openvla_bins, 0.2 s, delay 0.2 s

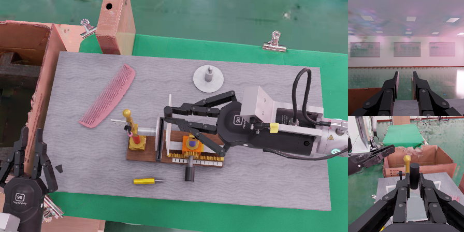R -3 -1 625, -96 -13 25, 21 -92 33, 15. L -277 35 672, 11 -99 -1, 99 11 -4, 24. Camera 990, 0 -34 -94

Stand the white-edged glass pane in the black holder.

124 130 133 128 126 128 0 128 128 128 128 128 128 64
